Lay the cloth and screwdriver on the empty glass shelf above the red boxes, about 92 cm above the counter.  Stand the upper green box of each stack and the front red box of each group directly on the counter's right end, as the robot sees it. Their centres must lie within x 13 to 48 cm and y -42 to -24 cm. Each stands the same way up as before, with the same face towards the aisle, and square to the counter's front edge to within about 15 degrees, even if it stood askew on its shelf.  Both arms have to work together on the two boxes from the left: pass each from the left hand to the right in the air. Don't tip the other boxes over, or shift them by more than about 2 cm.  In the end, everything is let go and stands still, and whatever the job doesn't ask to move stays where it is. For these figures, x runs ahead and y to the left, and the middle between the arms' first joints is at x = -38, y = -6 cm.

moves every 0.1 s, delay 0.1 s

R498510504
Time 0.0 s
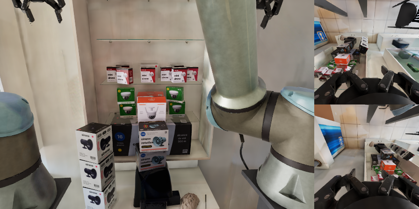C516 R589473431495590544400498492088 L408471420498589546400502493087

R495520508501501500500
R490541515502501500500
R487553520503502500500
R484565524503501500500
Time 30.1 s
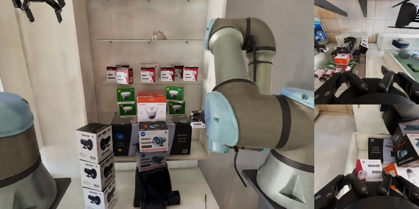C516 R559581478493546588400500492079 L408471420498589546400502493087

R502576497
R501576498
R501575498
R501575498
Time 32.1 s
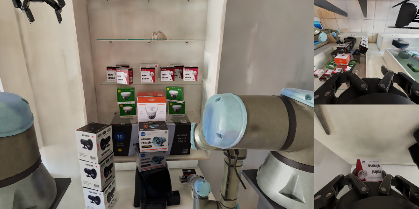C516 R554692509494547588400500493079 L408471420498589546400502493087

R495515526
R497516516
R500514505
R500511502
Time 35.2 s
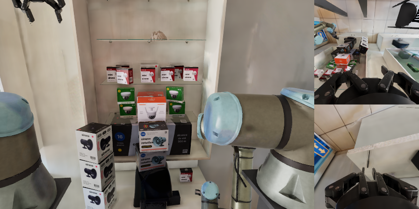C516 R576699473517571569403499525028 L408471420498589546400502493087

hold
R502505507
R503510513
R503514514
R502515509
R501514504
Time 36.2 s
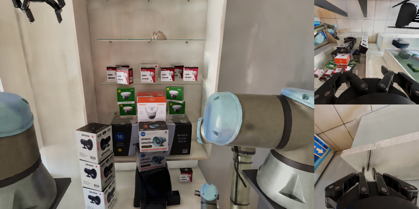C516 R577705479517570569403499525028 L408471420498589546400502493087

R500501498
R500501498
R500502499
R500502500
R500502500
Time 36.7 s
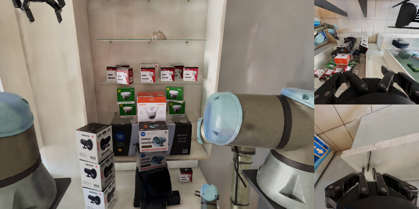C516 R577706478517570569403499525028 L408471420498589546400502493087

R500502499
R500503499
R500504499
R500503500
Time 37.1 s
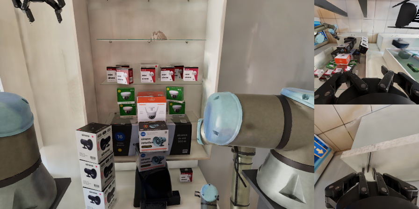C516 R577706478517570569403499525028 L408471420498589546400502493087

R500500500
R500500500
R500499500
R500498501
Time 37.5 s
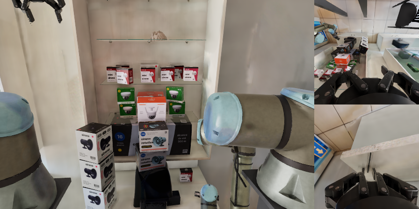C516 R577706478517570569403499525028 L408471420498589546400502493087

R500497500
R500497501
R500498501
R500499502
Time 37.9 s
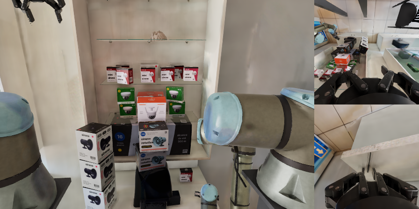C516 R577706478517571569403499525028 L408471420498589546400502493087

R500499501501500500472
R500498501501500500472
R500498500500500500472
R500500500500500500487
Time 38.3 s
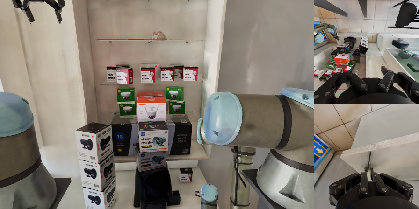C516 R577706478517570569403499525013 L408471420498589546400502493087

R499493496
R498486492
R497482487
R497482490
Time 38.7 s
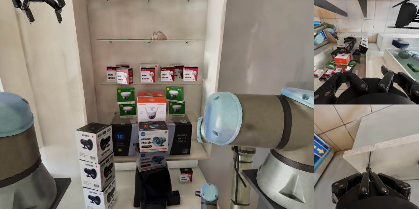C516 R577703476517570569403499525003 L408471420498589546400502493087

R498489494
R499495498
hold
hold
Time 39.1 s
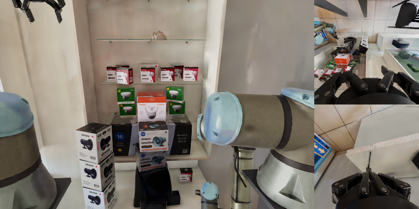C516 R576699474517570569403499525003 L408471420498589546400502493087

R500488501
R500477501
R500455500
R499442500500499500497
R497428499500497500497
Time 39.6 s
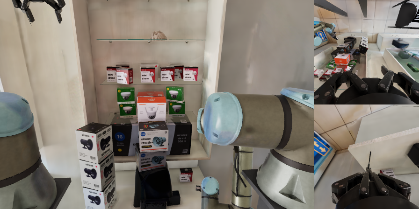C516 R576689474517570569403499525003 L408471420498589546400502493087

R496425500500495500497
R495422499499493500497
R494422499499492500497
R494422498499491500497
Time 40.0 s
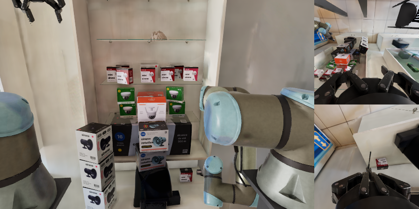C516 R574662474513571570402499518003 L408471420498589546400502493087

R494422498500491500497
R494422498500491499497
R493422498500492499497
R493423498499492500497
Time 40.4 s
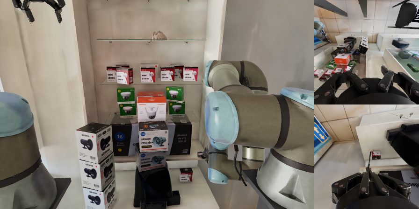C516 R572634473505571570400500507003 L408471420498589546400502493087

R493423498499492500497
R494423498500491500497
R494422497500491500497
R494422497500491500497
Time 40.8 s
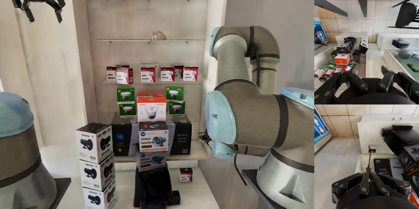C516 R569605472497571570400500496003 L408471420498589546400502493087

R493422497499492500497
R493422498500492499497
R494422498500492500497
R494422499500491500497
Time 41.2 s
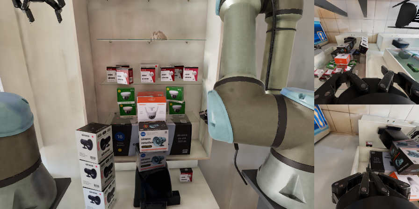C516 R567581471491572569401500487003 L408471420498589546400502493087

R493423499500492500497
R492423502500493500497
R493423504501494500497
R492423507501495500497
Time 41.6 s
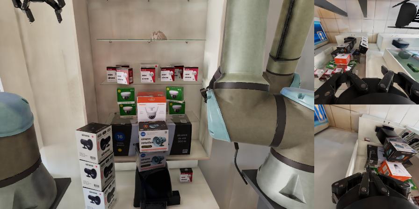C516 R564549471483572567403500476003 L408471420498589546400502493087

R493423507501495500497
R491423510502496500497
R492423512502497500497
R491425515503499501497
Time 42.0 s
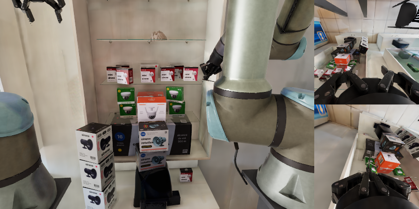C516 R561521474479571567404500471003 L408471420498589546400502493087

R491424516502499501497
R490425518503499501497
R490425519503499501497
R490428521503500501497
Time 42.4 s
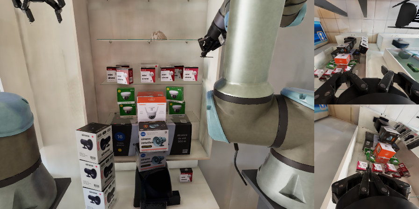C516 R558494480478569569405500469003 L408471420498589546400502493087

R490430522503500501497
R488443531
R486456539502500501497
R482476553
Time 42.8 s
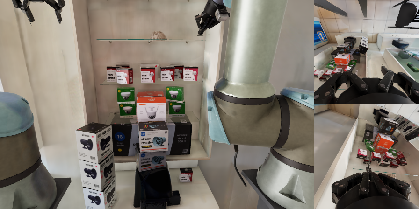C516 R554470490477566572405500469003 L408471420498589546400502493087

R481489560
R479502568
R479506569
R482509558
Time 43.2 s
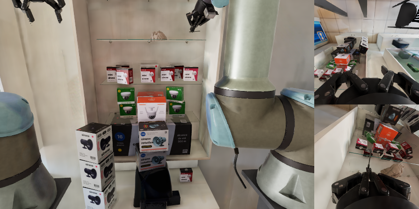C516 R547466512477565572405500469003 L408471420498589546400502493087

R487510545498500499497
R493514527495500498497
R497518518493500498497
R499516507495500499497
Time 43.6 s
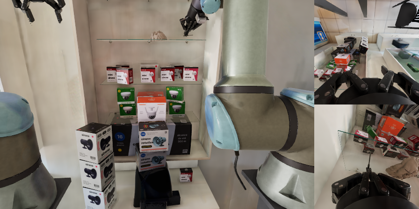C516 R543470527478568570405500469003 L408471420498589546400502493087

R500512504
R500506501500500500521
R500505501500500500521
R500502500500500500521
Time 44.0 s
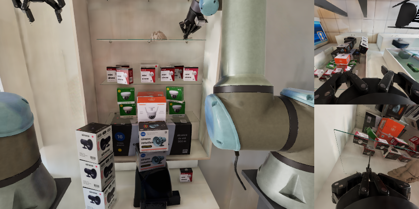C516 R543473529478570568405500469008 L408471420498589546400502493087

R500502500499500500510
R500502500
hold
hold
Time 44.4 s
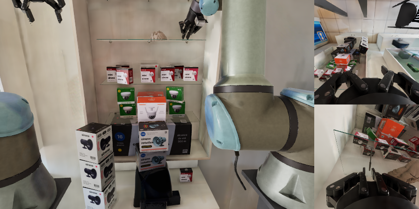C516 R543473529478570568405500469024 L408471420498589546400502493087

hold
hold
R502496491501500500500
R503491482502500500500
R506483467504500501500
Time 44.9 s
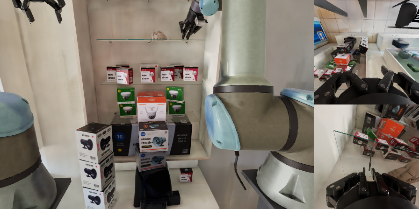C516 R543473527478570568405500469024 L408471420498589546400502493087

R508479460505500502500
R511480452506500502540
R511483451506501502540
R514492443506502502540
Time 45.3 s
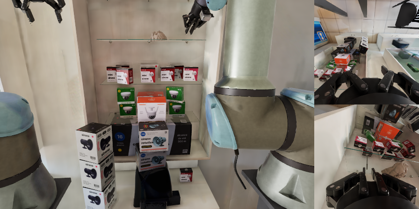C516 R546467513477565572405500469030 L408471420498589546400502493087

R516497438507502502540
R515514444508501502540
R512524456509499503529
R507546476508497504516
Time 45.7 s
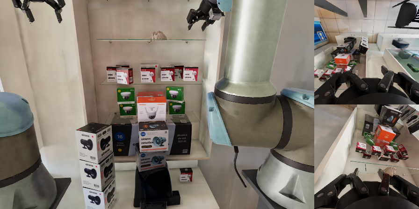C516 R550468492476558578404500471077 L408471420498589546400502493087

R505558489508495504505
R502570500507494503500
R502572502507493503500
R502573503507493503500
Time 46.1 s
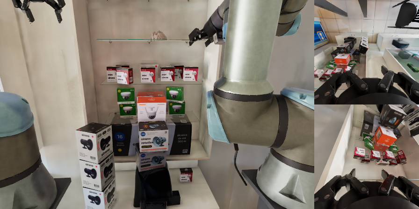C516 R552489488469548582406499465088 L408471420498589546400502493087

R502573503507493504500
R502573502507493504500
R501573502507493504500
R501573502508493503500
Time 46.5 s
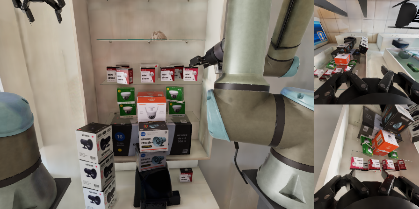C516 R552515489460539583410499457088 L408471420498589546400502493087

R501574503508493504500
R501571505507493504500
R500568508506492504500
R495553516505493502500
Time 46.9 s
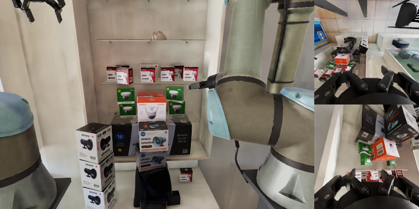C516 R553541491450529582414499448088 L408471420498589546400502493087

R492542522504493502500
R487526531503493501500
R484520534501493501500
R481512540500493500500
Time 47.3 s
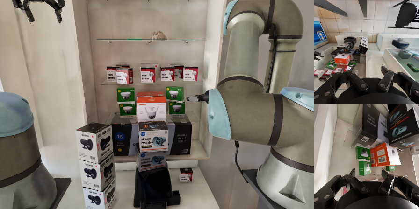C516 R550556500443524578419500441088 L408471420498589546400502493087

R480509543500493500500
R484506536500494500500
R487504527500495500500
R494502512
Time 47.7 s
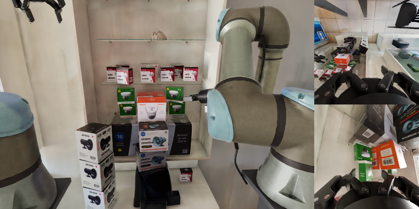C516 R543559514436524573424500435088 L408471420498589546400502493087

R497501505
hold
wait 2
R492501506 L505506508503502499500
R485502512500499500500 L509512517506504499500
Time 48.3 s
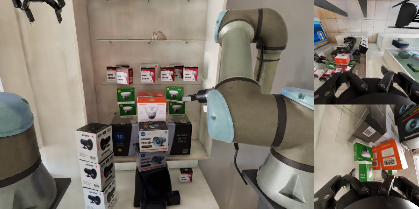C516 R542560516435524572426500433088 L408471421498588547400502493087

R482502516 L518524532511507498500
R485503515 L524531541514509498500
R486503514 L528537548517511497500
R486503514 L528536548517511497500
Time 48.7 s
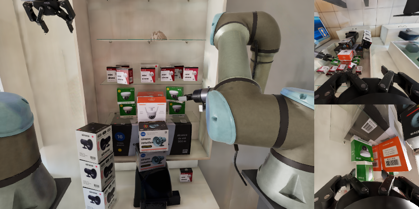C516 R536560521435524572426500433088 L415479432505581559400505502087

R486503514 L527535547516511497500
R486503515 L526534545515510497500
R487504514 L525533543515510497500
R488503514 L524533542515510497500
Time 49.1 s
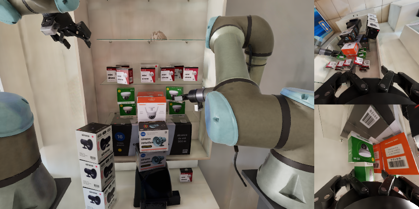C516 R531561526435524572426500433088 L425492450517566573402507517087

R498502510500499500460 L523532542515510498500
R508500507500499500460 L523533542515510498500
R513500496500500500460 L524534543516510498500
R511500488500500500460 L525535544516510497500
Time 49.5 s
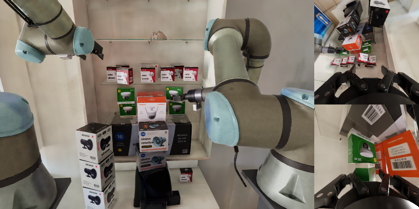C516 R531562529434524571427500432065 L434503465529550582405506531087

R506498489500500500460 L528537549516511497500
R504496496501500500460 L530538552517511497500
R503493499500500500462 L527537549513508498500
R504490497500500500471 L524534543509505498500
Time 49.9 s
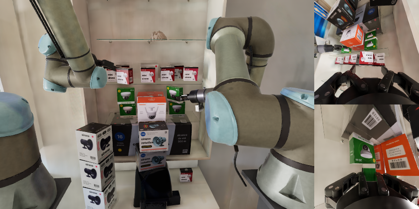C516 R533562526434524571427500432029 L444516483542531585410501544087

R503492497500500500471 L517524532503503499500
R502495499501500500471 L514519525
R501498500 L507508512
L504505505
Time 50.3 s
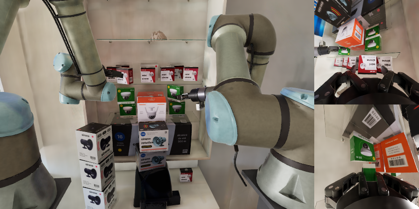C516 R534560525434524571427500432029 L450525494545526585412500547087

L500500500
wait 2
R507499492 L504503507501499500500
R514499483 L508505514
R525499470 L512507519500498500500
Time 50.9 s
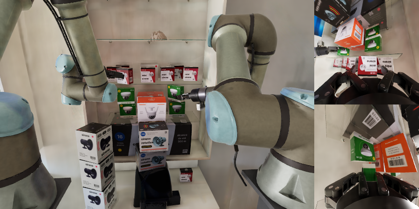C516 R535560524434524571427500432029 L451526496545526585412500547087

R530498463 L511507520
R532498456499500499490 L511507520
R530498453 L510507520
R529499444497500497490 L510506518
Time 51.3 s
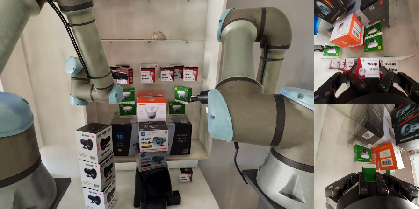C516 R545560510434525571427500432029 L455528503544526586411500545087

R529500436496500497490 L509506517
R526507435495499495490 L506504510500500500460
R524514440496498495490 L503502504500500500460
R520532453496496494490 L501501500500500500460
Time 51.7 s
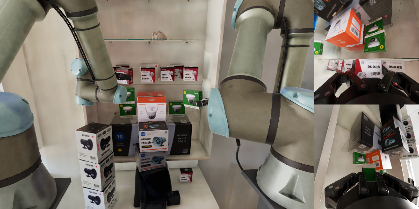C516 R555562488435531569427500431029 L458530508544526586411500545084

R518544463496494495490 L501501499500500500460
R514562476496491495490 L501494496500500500460
R512569481496490495490 L501487492500500500460
R511575486496489495490 L501487494
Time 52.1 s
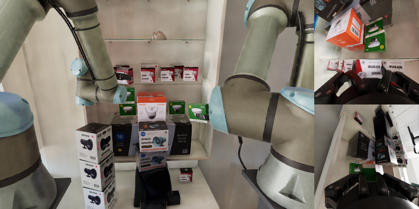C516 R562579475432539562433501425029 L458529508544526586411500545080

R512575486496490495490 L500493497
R511575487496489495490
R510575487496489496490
R508575491497486498490
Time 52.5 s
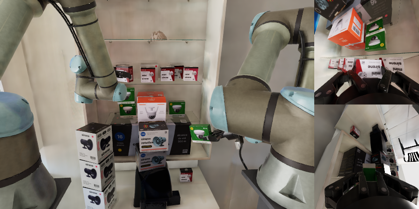C516 R566606470427546550444501417029 L458527506544526586411500545079

R506575493498485500490
R503575498500483503490
R501575499501483505490
R498572503502481507490
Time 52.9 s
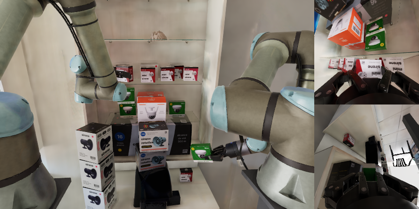C516 R568634468418546534461499408029 L458527506544526586411500545079

R496569504502481509490
R494566507502480510490
R494566507502480510490
R491566511502482509490
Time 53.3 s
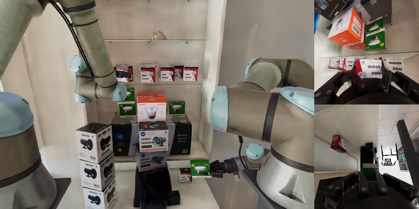C516 R567659470408536514485498401029 L458526506544526586411500545079

R489568514502484509490
R482565522501490508490
R478561527500494506490
R479549524500499503490
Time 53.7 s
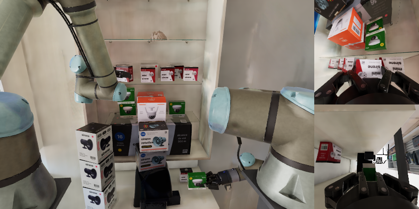C516 R563683477403526498502500400029 L458526506544526586411500545079

R484541517
R490529506
R493524502
R496516498
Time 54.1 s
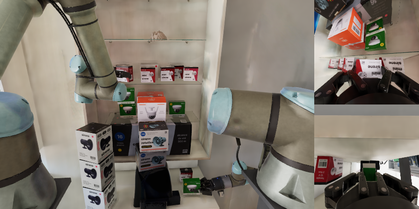C516 R558697483403524497503501400029 L458526506544526586411500545079

R498512500
R499506500499500501527
R499502500499500501527
R499500499500500501527
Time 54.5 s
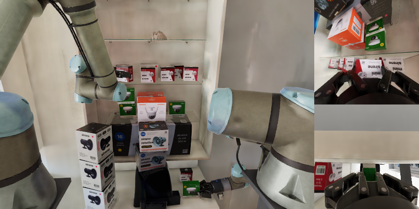C516 R557701483403524497503500400032 L458526506544526586411500545079

R499500499500500500520
R499500499500500500509
hold
hold
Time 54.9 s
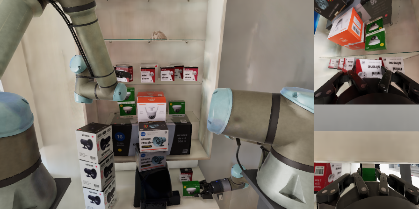C516 R557701482403523497503500400056 L458526506544526586411500545079

hold
R510498501 L502500491
R520497502 L504499481
R536493502 L508498462
R542490500500500499500 L511497450
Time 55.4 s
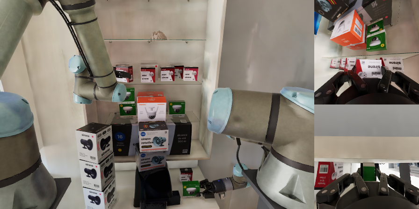C516 R562700483403524497503500400056 L459526502544526586411500545079

R538481488500501495500 L518503443
R530473481500502491500 L523509445
R521464470500503487500 L534523457
R519461468500503486500 L541532467
